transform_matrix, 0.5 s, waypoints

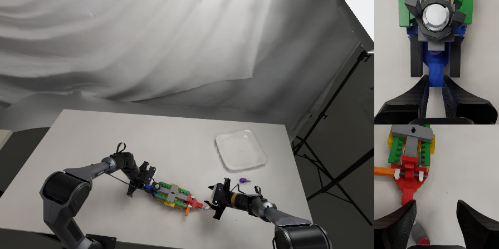R 245 -130 74, 34 65 -68, 94 -26 22, 54. L 274 163 32, -6 -28 -96, -97 24 -1, 18. Camera -70 -37 919, 64 3 -77, 9 -100 3
right matrix: 0.037 0.940 0.340 0.245 0.718 -0.262 0.645 -0.130 0.695 0.220 -0.684 0.074; gripper: 0.054
left matrix: -0.229 -0.972 -0.055 0.274 -0.932 0.235 -0.276 0.163 0.281 -0.011 -0.960 0.032; gripper: 0.018

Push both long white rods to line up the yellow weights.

right matrix: -0.030 0.823 0.567 0.318 0.843 -0.284 0.456 -0.160 0.537 0.492 -0.686 0.093; gripper: 0.056
left matrix: -0.069 -0.998 -0.006 0.256 -0.957 0.068 -0.282 0.152 0.282 -0.014 -0.959 0.032; gripper: 0.003
